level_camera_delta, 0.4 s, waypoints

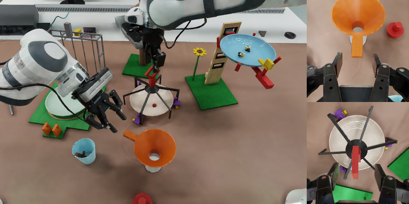R 9 491 602, 0 100 0, -50 0 87, 56. L -100 550 368, 63 70 -32, -44 -1 -90, 50. Camera 728, 2 76 65, 100 -3 0

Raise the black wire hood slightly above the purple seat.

R502515497501500500499 L500500500500500500499
